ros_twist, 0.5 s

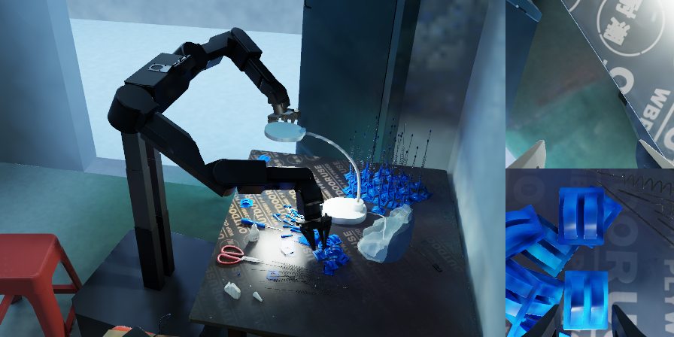R 638 -196 34, 36 -40 -84, -74 -67 1, 34. L 338 385 73, 25 -11 -96, -42 -91 0, 59. Camera 880 -1461 1204, -29 77 -56, 94 35 0

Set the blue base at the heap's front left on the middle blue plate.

right_twist: {linear: {x: 0.005, y: -0.005, z: -0.014}, angular: {x: 0.00, y: 0.00, z: 0.00}}
right_gripper: {position: 0.035}
left_twist: {linear: {x: 0.000, y: 0.000, z: 0.000}, angular: {x: 0.00, y: 0.00, z: 0.00}}
left_gripper: {position: 0.060}
